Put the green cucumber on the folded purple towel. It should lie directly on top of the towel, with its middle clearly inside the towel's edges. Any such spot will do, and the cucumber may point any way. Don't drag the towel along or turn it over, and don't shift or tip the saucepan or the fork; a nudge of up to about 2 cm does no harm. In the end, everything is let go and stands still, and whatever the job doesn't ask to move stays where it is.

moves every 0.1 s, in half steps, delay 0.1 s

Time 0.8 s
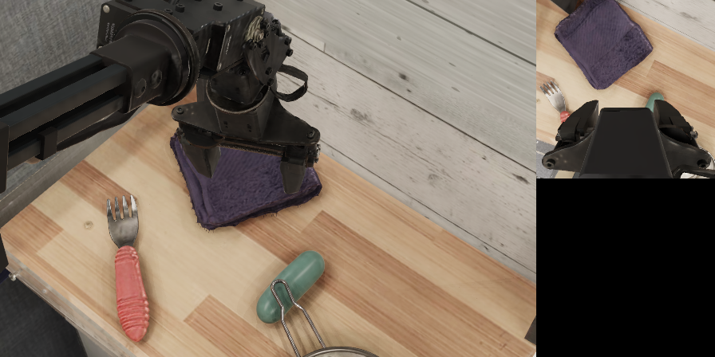C552 R499624342506599512406502535052

R533524461489536508500
R523518473493522505500
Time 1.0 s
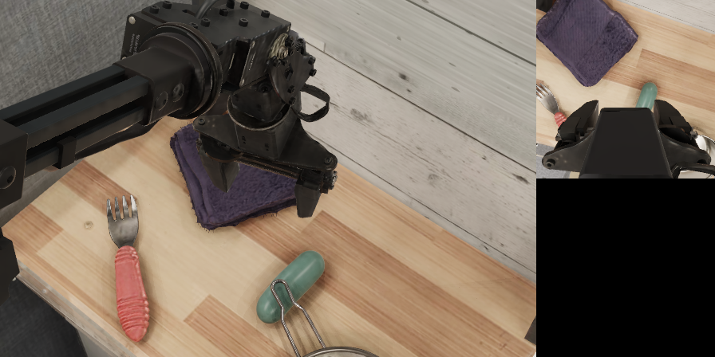C552 R501626340505599509410501543052

R520520478495518505500
R519524480493522505500
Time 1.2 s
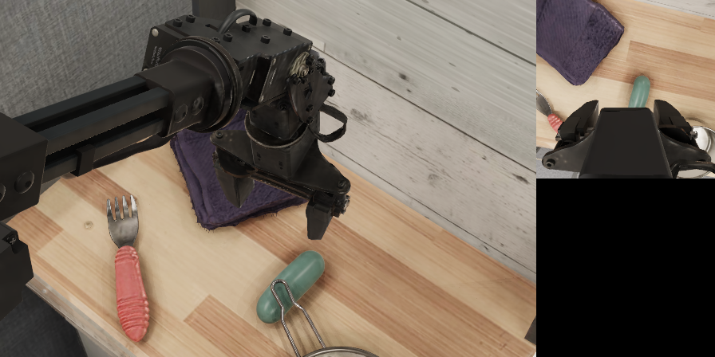C552 R502627338504600507412500548052

R519526480493522503500
R512516488494512503500
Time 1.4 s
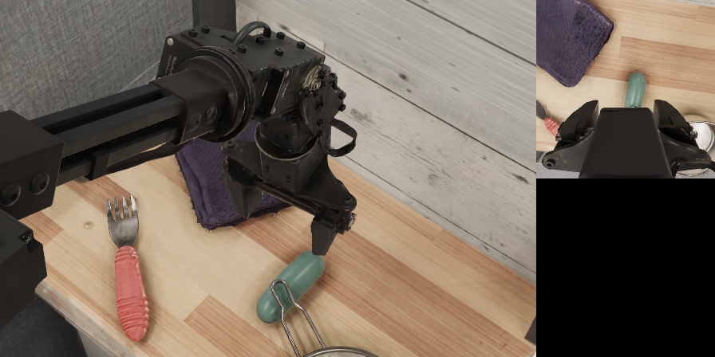C552 R504630336502600504417499555052

R509514492496508503500
R507516495498508500500
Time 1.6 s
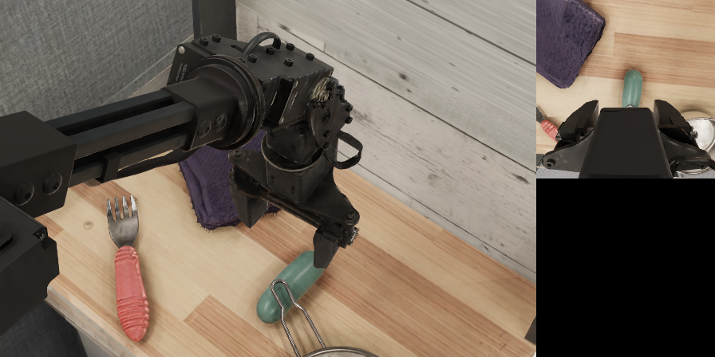C552 R504631336501600503418499557052

R509516494498508500500
R507518497498506500500
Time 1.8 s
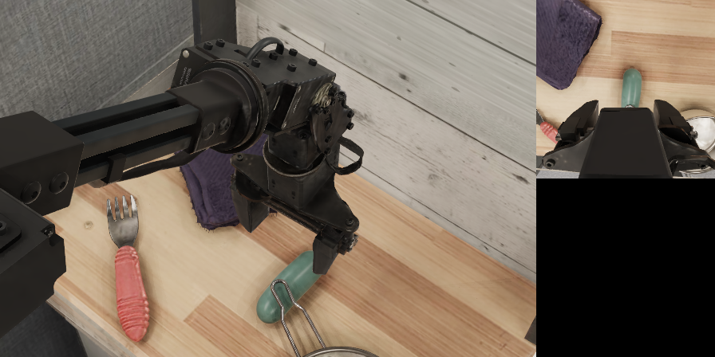C552 R504632335501600502419499559052

R509518496498508500500
R507520495498508502500
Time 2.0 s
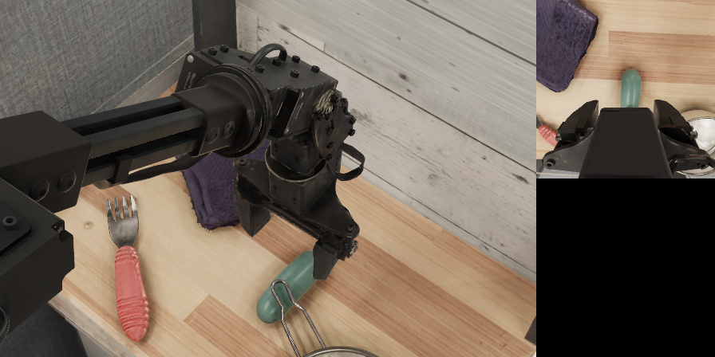C552 R504634335500600502421499561052

R507512497
R507506497
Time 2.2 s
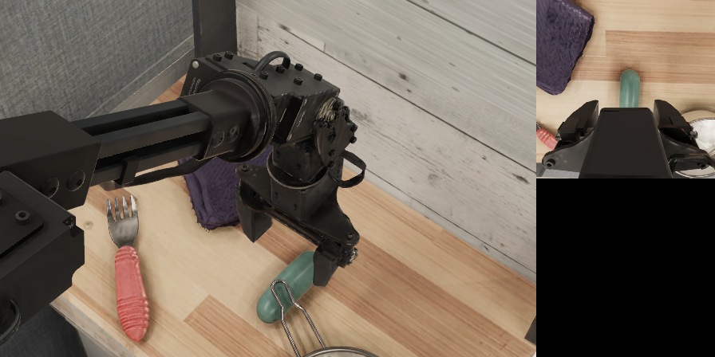C552 R504635335500600501422499562052

R506504499
R508504499
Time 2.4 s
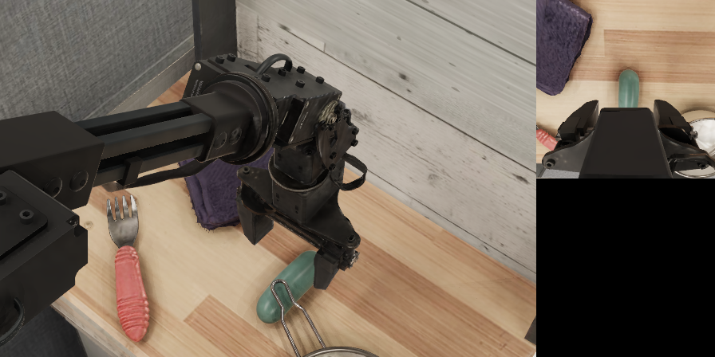C552 R505635335500600501422499562052

R506502499
R506502499
R504502499
hold
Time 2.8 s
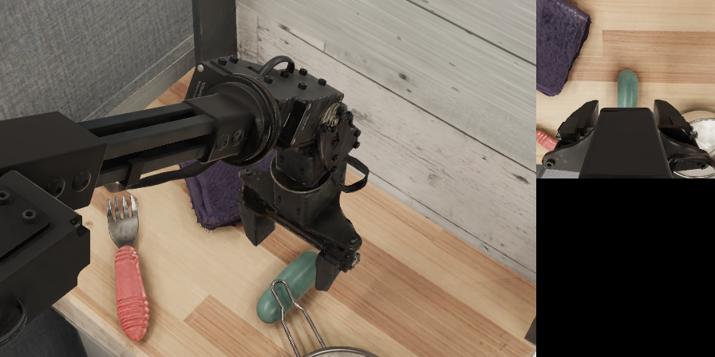C552 R505635334500600501422499563052

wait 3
R498510500
R494524501500498500500
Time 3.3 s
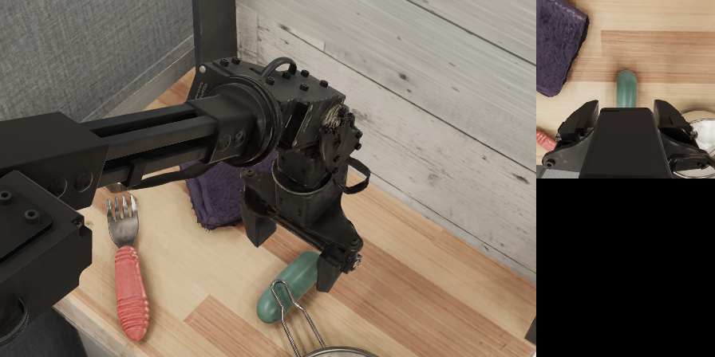C552 R505636335500600502422499563052

R493532497
R493532497
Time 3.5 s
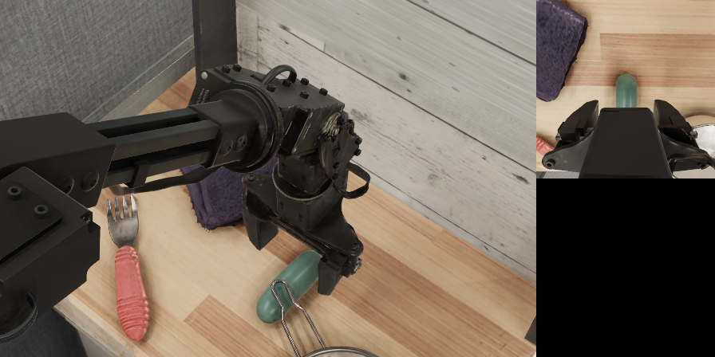C552 R505639335500600502422499563052

R494532499
R494532499
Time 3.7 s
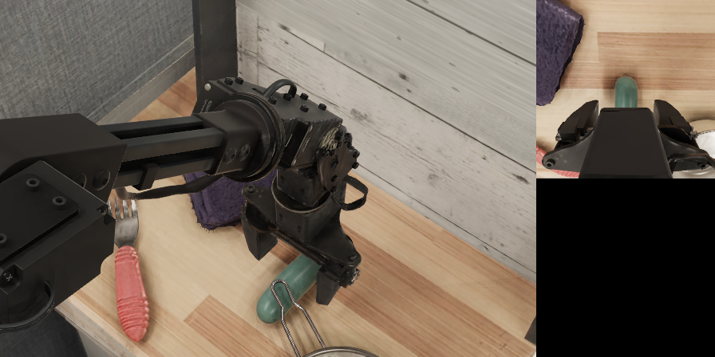C552 R505642335501600502422499563052

R494526499
R496520499
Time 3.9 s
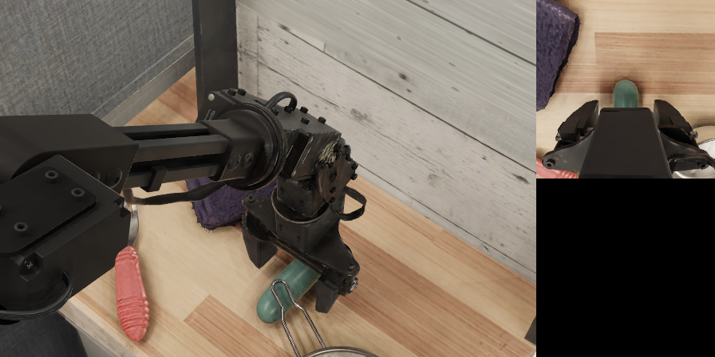C552 R505645334500600501422499563052

R496510501498496500460
R496504499498496500460
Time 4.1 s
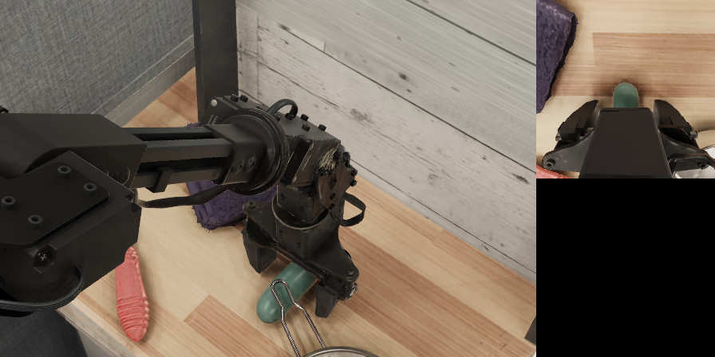C552 R505646334500600501422499563031

R496502499498498500472
R496502501498498500487
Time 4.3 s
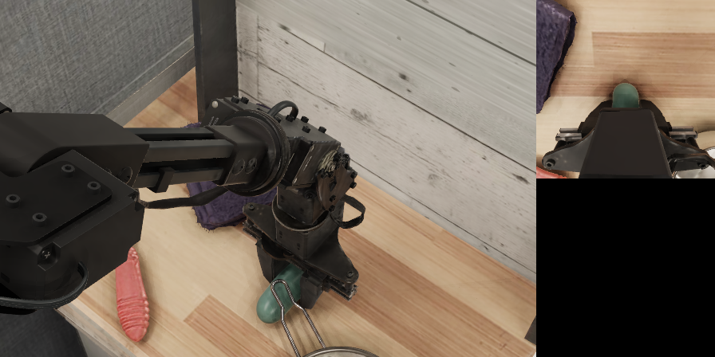C552 R505646334500600501422499563024

R494502499498498500487
R494500501500498500487
